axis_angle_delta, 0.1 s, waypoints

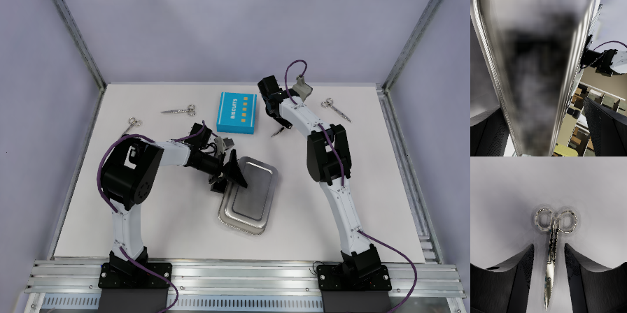R 557 -168 35, 52 -49 -70, -71 -71 -3, 34. L 261 20 65, -16 -86 -48, -6 -48 88, 76. Camera -180 18 965, 52 1 -85, 1 -100 -1

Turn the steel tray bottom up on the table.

right position: -0.8 0.2 -2.4; rotation: -0.29 0.88 0.38 2.4; gripper: 3.5
left position: 3.0 -0.5 -1.2; rotation: 0.27 -0.96 0.00 12.4; gripper: 7.6
